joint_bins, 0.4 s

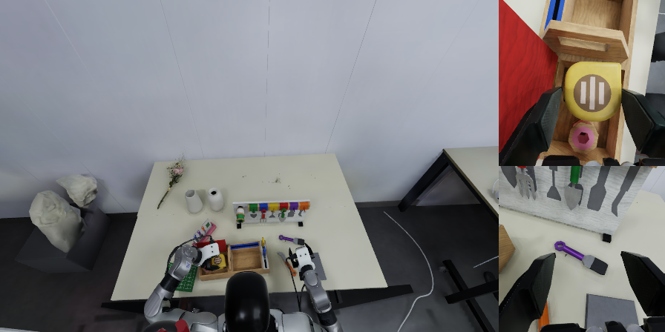R joints 2 -40 -19 -47 43 53 -6, 292 -212 112, 93 10 -36, 17 -97 18, 63. L joints -46 76 -21 -18 -32 45 -68, 257 137 102, 11 -58 -80, -98 -21 2, 56. Camera -54 -19 1076, 65 0 -76, -4 -100 -3

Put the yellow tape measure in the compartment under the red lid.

136 118 103 148 152 151 139 198 128 128 128 128 128 128 128 47
